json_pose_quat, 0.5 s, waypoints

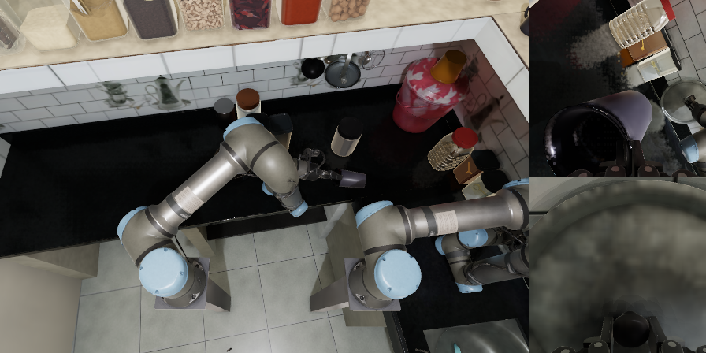R 210 -981 128, 12 -92 -37, -99 -13 -1, 32. L 452 -278 149, 0 -93 -35, -43 -32 85, 7. Camera -126 43 1276, 46 0 -89, 1 -100 0
{"right": {"position": [0.210, -0.981, 0.128], "rotation": [0.369, 0.620, -0.546, 0.425], "gripper": 0.032}, "left": {"position": [0.452, -0.278, 0.149], "rotation": [0.554, 0.803, -0.179, 0.125], "gripper": 0.007}}

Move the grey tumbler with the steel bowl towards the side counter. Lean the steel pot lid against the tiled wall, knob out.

{"right": {"position": [0.210, -0.982, 0.128], "rotation": [0.369, 0.620, -0.547, 0.425], "gripper": 0.055}, "left": {"position": [0.454, -0.277, 0.149], "rotation": [0.542, 0.807, -0.193, 0.136], "gripper": 0.000}}
